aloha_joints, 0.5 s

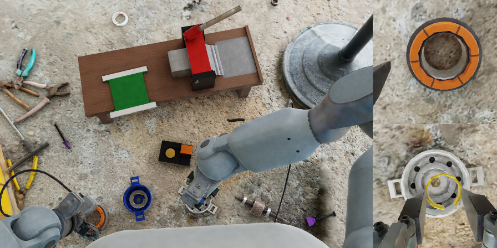R joints 6 69 -102 94 8 -21 -33, 227 -33 69, -16 14 -98, 64 77 1, 36. L joints 53 -18 46 -108 -51 30 -12, 177 291 69, 13 -13 -98, -70 -71 0, 101. Camera 104 7 1197, 29 -2 -96, -5 -100 0
[0.929, -0.312, 0.811, -1.884, -0.884, 0.528, -0.202, 0.99, 0.096, 1.212, -1.780, 1.632, 0.145, -0.365, -0.576, 0.35]

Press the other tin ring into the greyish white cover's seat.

[0.929, -0.312, 0.811, -1.884, -0.884, 0.528, -0.202, 1.00, 0.083, 1.219, -1.800, 1.623, 0.121, -0.352, -0.567, 0.25]
